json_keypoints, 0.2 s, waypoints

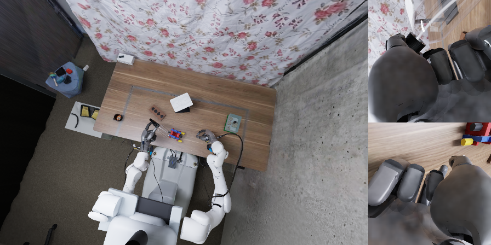R 476 -145 100, -22 74 -63, -69 34 64, 10, tips -23 -160 231, -22 -177 230, 0 -139 141, 17 -145 132, 34 -150 121. L 460 159 206, 81 -58 -5, 35 56 -75, 57, tips -48 136 236, -48 207 235, -8 139 139, 10 147 132, 30 150 125. Camera 310 -83 1305, 19 5 -98, 25 -97 0
{"right": {"points": [502.9, -233.9, 175.6, 486.5, -149.9, 90.1, 465.6, -139.5, 109.7], "thumb": [-23.4, -159.7, 230.6], "index": [-22.0, -176.9, 229.8], "middle": [-0.3, -138.9, 141.4], "ring": [17.4, -144.6, 131.6], "little": [34.0, -149.8, 121.2]}, "left": {"points": [362.3, 228.7, 211.7, 473.6, 181.0, 176.7, 446.2, 137.4, 234.4], "thumb": [-47.5, 136.1, 236.2], "index": [-47.8, 206.9, 235.3], "middle": [-8.4, 139.1, 139.3], "ring": [9.9, 146.7, 132.5], "little": [30.1, 149.7, 124.9]}}

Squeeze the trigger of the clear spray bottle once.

{"right": {"points": [502.8, -233.6, 175.6, 486.3, -149.7, 90.1, 465.6, -139.4, 109.5], "middle": [-0.3, -139.0, 141.4]}, "left": {"points": [362.3, 228.7, 209.8, 470.0, 174.0, 174.1, 441.3, 133.1, 232.3], "index": [-47.8, 207.0, 235.3], "middle": [-8.4, 139.1, 139.4]}}
